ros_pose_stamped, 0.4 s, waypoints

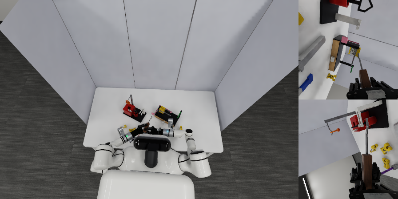R 275 50 182, 8 98 -15, -35 -12 -93, 20. L 311 55 167, 59 -80 -10, 35 14 93, 34. Camera -151 -2 1458, 48 3 -88, 7 -100 0
right_pose: {position: {x: 0.2745, y: 0.0505, z: 0.1820}, orientation: {x: -0.742, y: 0.161, z: 0.086, w: 0.645}}
right_gripper: {position: 0.0198}
left_pose: {position: {x: 0.3111, y: 0.0552, z: 0.1667}, orientation: {x: 0.651, y: 0.358, z: 0.090, w: 0.663}}
left_gripper: {position: 0.0344}

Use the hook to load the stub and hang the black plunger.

right_pose: {position: {x: 0.2746, y: 0.0505, z: 0.1819}, orientation: {x: -0.743, y: 0.161, z: 0.086, w: 0.644}}
right_gripper: {position: 0.0073}
left_pose: {position: {x: 0.3127, y: 0.0542, z: 0.1658}, orientation: {x: 0.651, y: 0.358, z: 0.091, w: 0.663}}
left_gripper: {position: 0.0317}
